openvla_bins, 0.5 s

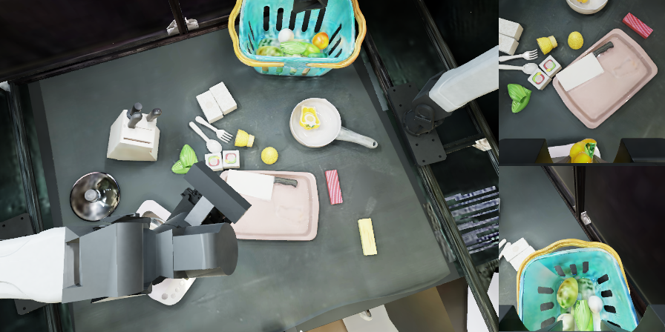R 101 -325 621, -63 4 78, 21 -95 22, 44. L -86 113 558, 29 -15 94, 75 65 -13, 20. Camera 723, 0 -22 -97

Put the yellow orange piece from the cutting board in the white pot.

128 128 128 128 128 128 156 76 142 132 127 112 63 25
